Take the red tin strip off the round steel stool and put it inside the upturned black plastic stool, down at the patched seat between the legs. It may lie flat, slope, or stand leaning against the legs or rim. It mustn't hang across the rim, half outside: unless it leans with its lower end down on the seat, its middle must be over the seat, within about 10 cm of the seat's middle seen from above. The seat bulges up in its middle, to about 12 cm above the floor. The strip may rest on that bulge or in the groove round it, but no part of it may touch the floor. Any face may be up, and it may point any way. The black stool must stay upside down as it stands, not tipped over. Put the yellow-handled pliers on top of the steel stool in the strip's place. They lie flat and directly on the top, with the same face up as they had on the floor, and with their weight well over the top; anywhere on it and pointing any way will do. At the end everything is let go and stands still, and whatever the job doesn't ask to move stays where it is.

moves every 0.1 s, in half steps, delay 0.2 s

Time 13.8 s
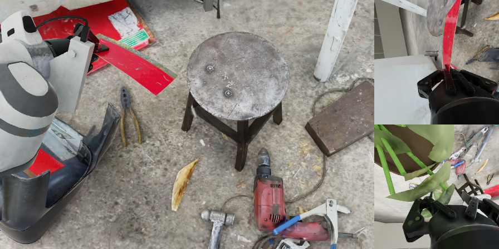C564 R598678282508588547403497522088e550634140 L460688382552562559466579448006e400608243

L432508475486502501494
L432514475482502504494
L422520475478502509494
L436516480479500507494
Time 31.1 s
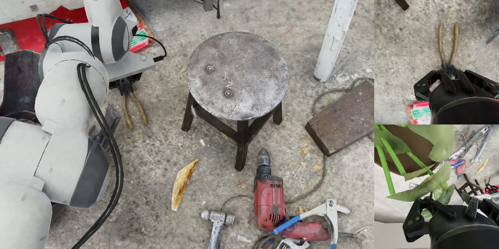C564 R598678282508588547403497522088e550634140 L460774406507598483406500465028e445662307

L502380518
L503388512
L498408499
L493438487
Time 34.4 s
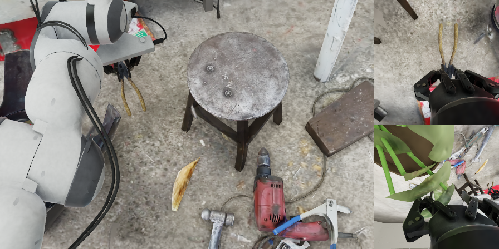C564 R598678282508588547403497522088e550634140 L460758409506598484406500466028e444657305

L507336503
L511326493498492500490
L517330484498486500490
L523340476496480501490
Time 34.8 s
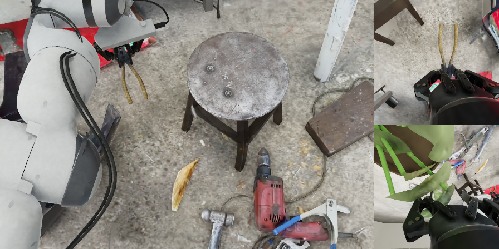C564 R598678282508588547403497522088e550634140 L463742411507599484406501466028e443654304

L528348471497478503490
L541356466497476503490
L552360461497476503490
L573376454497476503490
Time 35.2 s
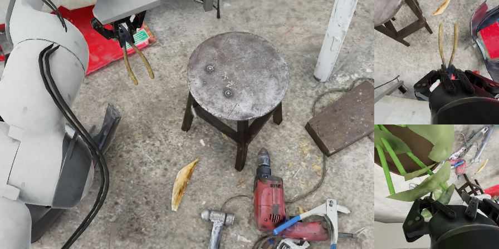C564 R598678282508588547403497522088e550634140 L468714409510598485410503457028e442647301

L590390448497474503490
L595422449497474503490
L593450451496476501490
L588468454496478501490
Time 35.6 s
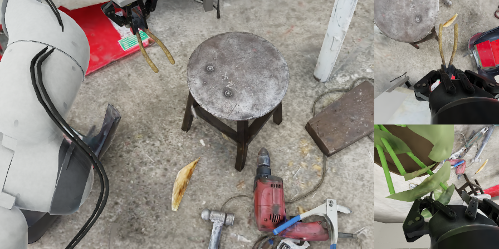C564 R598678282508588547403497522088e550634140 L479698403511598486414503448028e443643298

L560482467496482501490
L560488467496484499490
L566492466498482499490
L578492463497482497490
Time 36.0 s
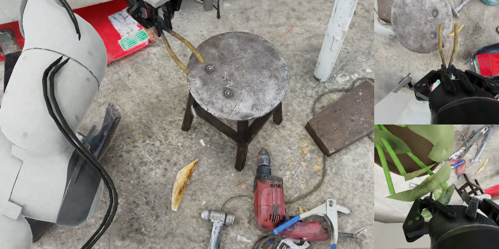C564 R598678282508588547403497522088e550634140 L493693397512598487420501440028e448641294

L566494468499484496490
L572496466499484496490
L576498465499482494490
L584500464499482494490
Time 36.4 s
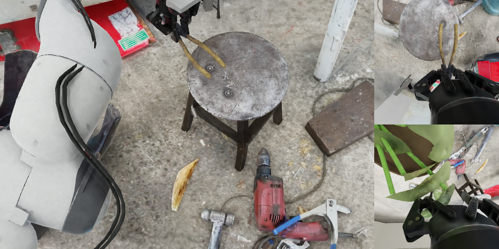C564 R598678282508588547403497522088e550634140 L503693393511599487424500435028e451641292

L569500469499484494490
L573502468499484494490e509482479
L577504467498480492490e509484479
L584506464499478494490
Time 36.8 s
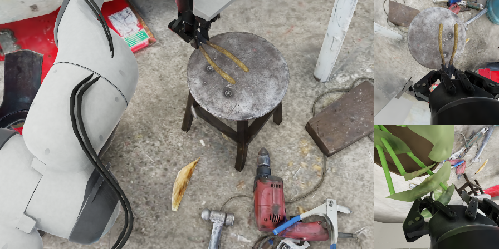C564 R598678282508588547403497522088e550634140 L513693389512599488428500431028e454641290

L563506471499484496490
L549522474500488498490
L535536481501492498490
L525546486500494498490
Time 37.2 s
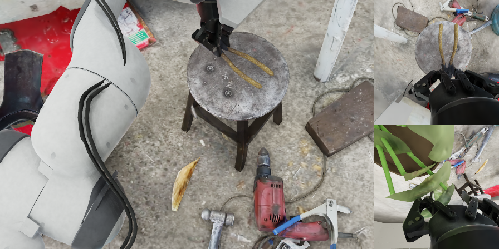C564 R598678282508588547403497522088e550634140 L526694384516598488434502425028e457641289

L514546489
L505540488
L503532493
L501526494
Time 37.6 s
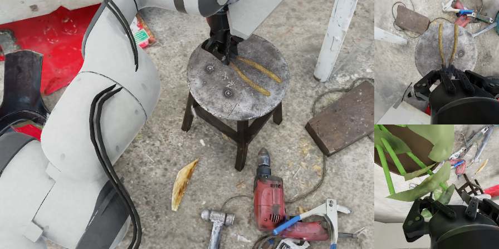C564 R598678282508588547403497522088e550634140 L529700383516598488435502424028e459641287

L500518492
L500516492
L500516492
L500516492
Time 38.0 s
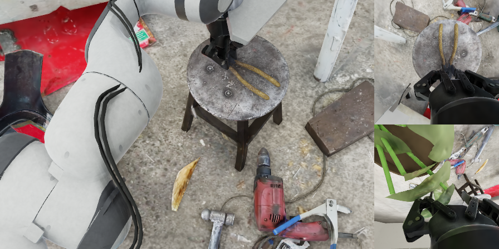C564 R598678282508588547403497522088e550634140 L529705383516598488436501423028e459641287

L500514492
L500508490
L502506491
L502504491
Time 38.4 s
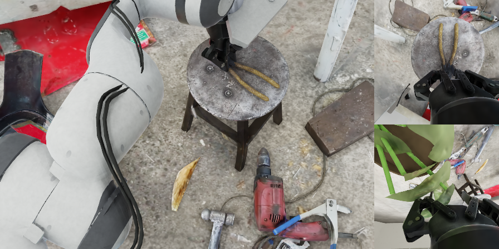C564 R598678282508588547403497522088e550634140 L529707383516598488436501423028e459641287

L502504491
L502504491
L502504491
L502504491
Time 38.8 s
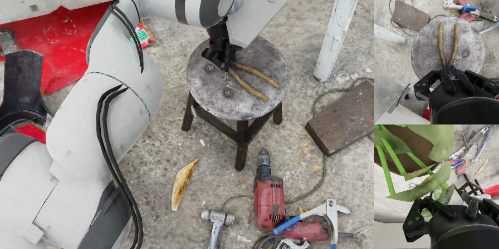C564 R598678282508588547403497522088e550634140 L529707383516598489436501423028e459641287

L500504492
L500504492
L499504494
L499504496
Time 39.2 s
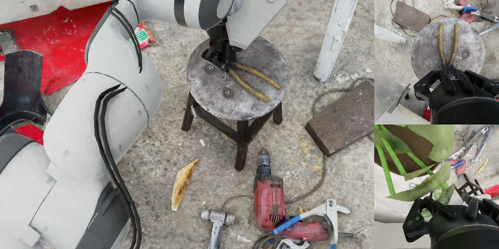C564 R598678282508588547403497522088e550634140 L529707383517598489436503423028e459640286

L498504499
L498504500
L498504500
L498504500
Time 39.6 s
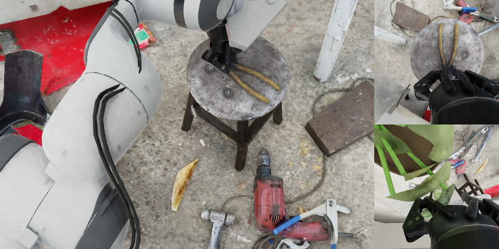C564 R598678282508588547403497522088e550634140 L529707382517598489436503423028e459639285

L498504500
L498504500
L498504500
L498504500
L498504500
L498504500500500502526
L498504500500500502526
L498504500500500502526
L499502502500500502519
L501500504502500501510
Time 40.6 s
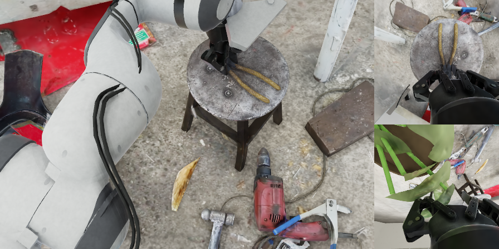C564 R598678282508588547403497522088e550634140 L529707382517598488436502423039e459639285

L501498506
L501498506
L501498506
L501498506
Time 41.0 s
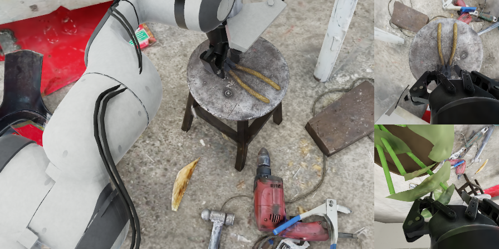C564 R598678282508588547403497522088e550634140 L529708381516598488436502423053e459639285

L501498506
L501498506
L501498506
L501498504
L499474504
L499450502
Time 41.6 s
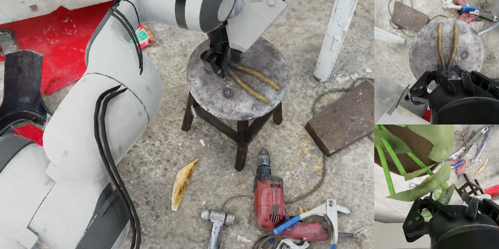C564 R598678282508588547403497522088e550634140 L529707382516598489436502424053e459639285

L495408495500498500508
L486374485498498500508
L471352466496498501532
L459344450496498501526
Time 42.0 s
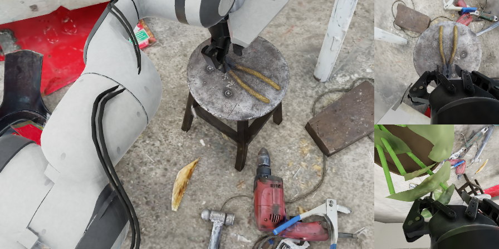C564 R598678282508588547403497522088e550634140 L529699382517598491435504424062e458638285

L463386457496496501523
L474430467494496501514
L484472477494496501506
L490498484492496502500
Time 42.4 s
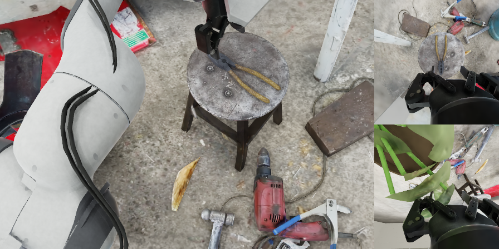C564 R598678282508588547403497522088e550634140 L525680378518598492435505424087e455634283

L493506487494498501500
L493504487494498501500
L496500491
L496496493
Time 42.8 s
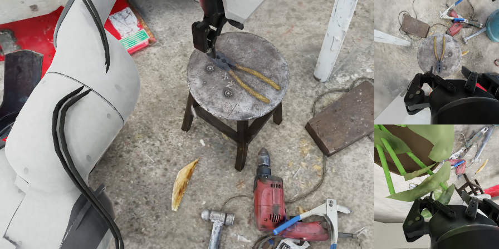C564 R598678282508588547403497522088e550634140 L525680377517598490435504424087e454633282

L499496496
L500494498
L500494498
L500494498
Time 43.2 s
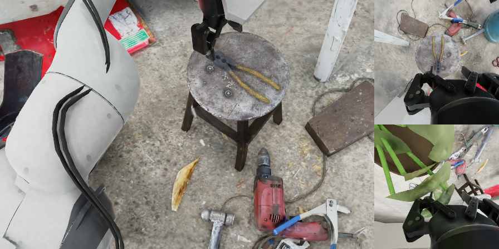C564 R598678282508588547403497522088e550634140 L524680377516598489436502423087e454633282

L501494498
L501496498
hold
hold
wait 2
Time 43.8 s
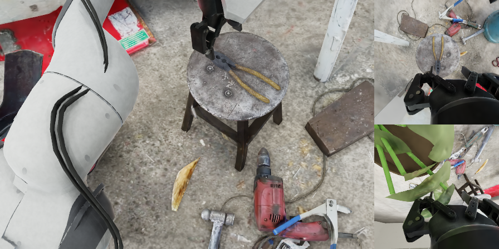C564 R598678282508588547403497522088e550634140 L524680376517598489436503423087e454633282

hold
hold
hold
hold
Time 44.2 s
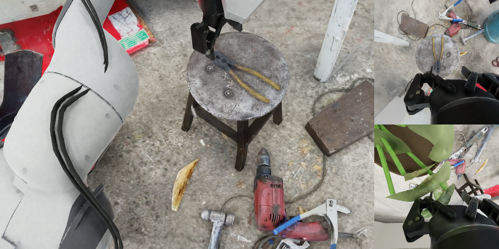C564 R598678282508588547403497522088e550634140 L524680376517598489436503423087e454633282

hold
hold
hold
hold
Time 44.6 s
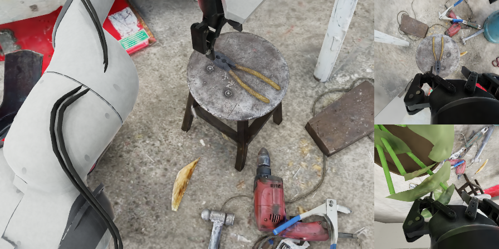C564 R598678282508588547403497522088e550634140 L524680376517598489436503423087e454633282

hold
hold
hold
hold
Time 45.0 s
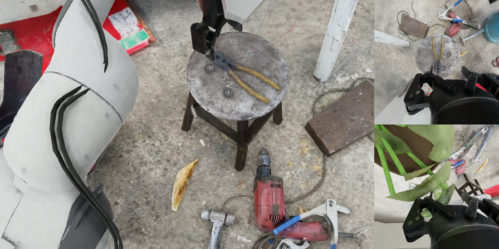C564 R598678282508588547403497522088e550634140 L524680376517598489436502423087e454633282

done
